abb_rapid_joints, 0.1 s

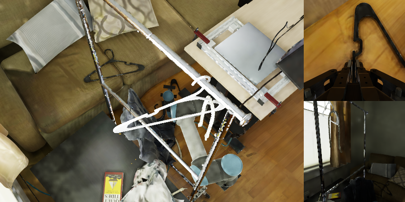R joints -206 10 54 -179 -100 20, 751 -261 -427, 31 -35 -88, -74 -67 1, 7. Camera -101 641 1963, 34 -29 -90, -65 -76 0
MoveAbsJ [-205.6,10.0,53.6,-179.5,-100.4,19.8], vmax, fine, tool0;
g_MoveTo 6.9;

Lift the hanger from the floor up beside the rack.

MoveAbsJ [-205.1,12.3,45.3,-172.4,-103.3,25.7], vmax, fine, tool0;
g_MoveTo 0.1;
